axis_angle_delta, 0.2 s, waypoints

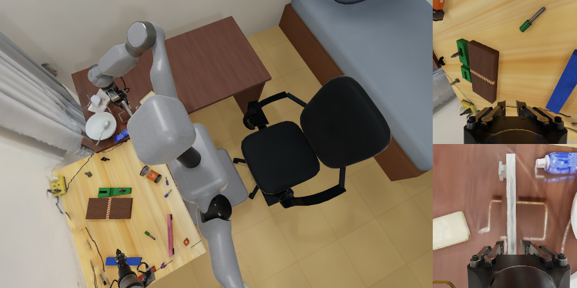R 229 -577 36, 0 0 -100, 99 16 0, 28. L 469 178 131, 33 -62 -71, 26 78 -57, 18. Camera -7 210 1188, -13 -28 -95, -90 43 0

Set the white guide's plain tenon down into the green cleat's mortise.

right position: -0.1 0.0 -2.0; rotation: 0.23 0.32 -0.92 0.2; gripper: 2.6
left position: 0.0 0.0 0.0; gripper: 1.7
